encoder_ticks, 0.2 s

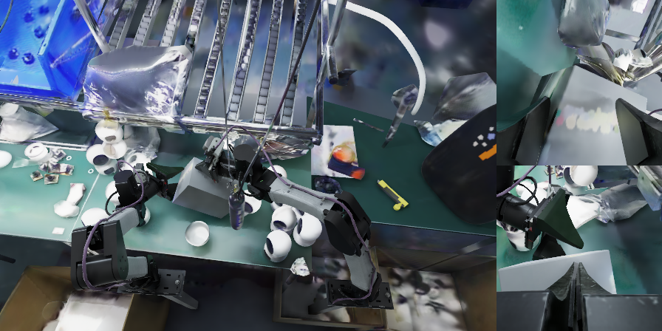R joints 55 121 95 19 -19 -3, 320 203 225, 28 95 -12, 96 -28 1, 0. L joints 16 78 23 30 46 -78, 330 284 129, 80 -52 -29, 31 -6 95, 72. Camera -134 26 983, 53 2 -85, 5 -100 1
2671,3426,3132,2259,1832,2013,0,2228,2936,2308,2388,2573,1163,72

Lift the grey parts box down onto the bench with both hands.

2663,3457,3120,2240,1839,2004,0,2248,2965,2301,2432,2586,1137,71
